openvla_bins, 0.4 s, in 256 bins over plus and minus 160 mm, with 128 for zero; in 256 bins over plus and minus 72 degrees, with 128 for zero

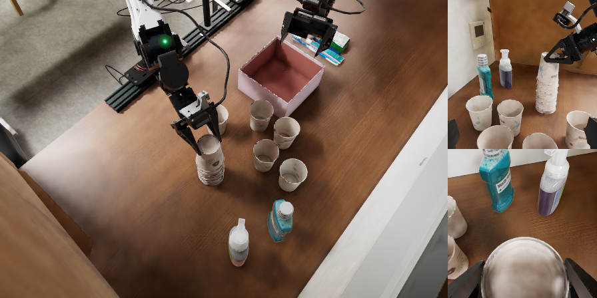R -37 -11 768, 47 86 21, -82 51 -27, 54. L 192 -262 834, -45 80 -39, -89 -41 19, 91. Camera 871, 0 -46 -89

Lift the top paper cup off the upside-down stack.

129 112 92 128 128 128 128 128 128 128 128 128 128 246
